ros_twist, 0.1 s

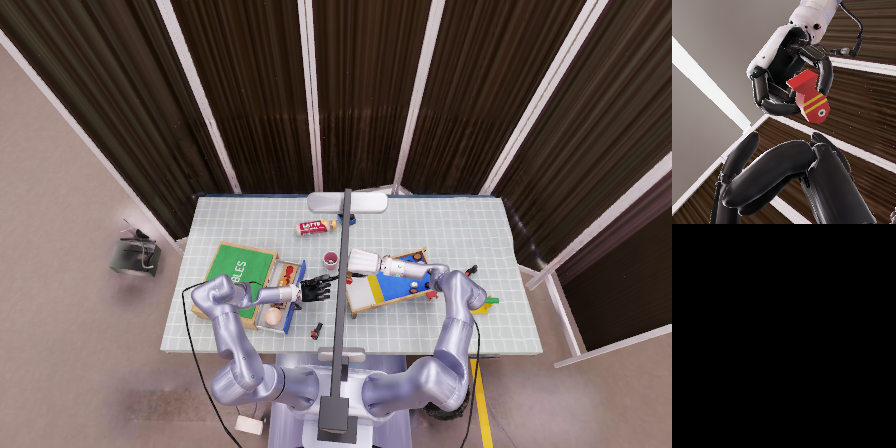R 380 -16 199, -31 47 -83, 2 87 48, 25, tips -29 94 108, -49 114 133, -43 80 79, -55 82 65, -70 76 55. L 368 39 190, 52 -58 62, 31 -55 -78, 49, tips 29 88 120, 51 124 139, 44 69 83, 55 73 67, 70 70 57. Camera -106 -2 1348, 51 3 -86, 4 -100 -1

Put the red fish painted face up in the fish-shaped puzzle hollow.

right_twist: {linear: {x: 0.016, y: 0.035, z: 0.033}, angular: {x: 0.38, y: 0.35, z: -0.36}}
right_gripper: {position: 0.000}
right_thumb: {thumb_x: 0.000, thumb_y: 0.000, thumb_z: 0.000}
right_index: {index_x: 0.000, index_y: 0.000, index_z: 0.000}
right_middle: {middle_x: 0.000, middle_y: 0.000, middle_z: 0.000}
right_ring: {ring_x: 0.000, ring_y: 0.000, ring_z: 0.000}
right_little: {little_x: 0.000, little_y: 0.000, little_z: 0.000}
left_twist: {linear: {x: 0.000, y: 0.000, z: 0.000}, angular: {x: 0.01, y: -0.02, z: 0.01}}
left_gripper: {position: 0.048}
left_thumb: {thumb_x: 0.000, thumb_y: 0.000, thumb_z: 0.000}
left_index: {index_x: 0.000, index_y: 0.000, index_z: 0.000}
left_middle: {middle_x: 0.000, middle_y: 0.000, middle_z: 0.000}
left_ring: {ring_x: 0.000, ring_y: 0.000, ring_z: 0.000}
left_little: {little_x: 0.000, little_y: 0.000, little_z: 0.000}
